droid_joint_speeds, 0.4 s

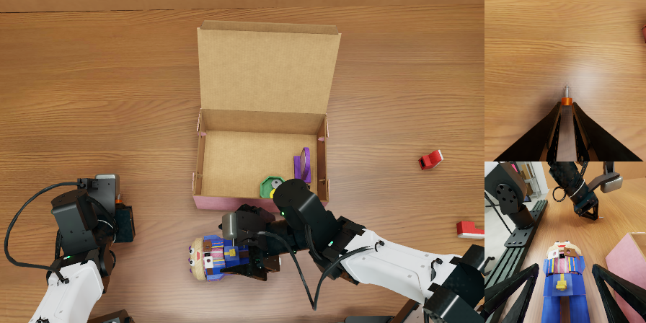R joints 45 87 27 19 -43 -23, 160 64 93, -6 87 -48, 100 2 -9, 74. L joints 15 70 13 4 10 11, 258 286 26, 62 -2 -78, 0 -100 3, 14. Camera 23 42 902, 35 -1 -94, -3 -100 0

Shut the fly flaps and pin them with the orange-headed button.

[0.01, 0.19, -0.03, 0.23, -0.01, 0.00, 0.16, 0.04, -0.25, 0.45, -0.90, 0.18, -0.57, 1.00]
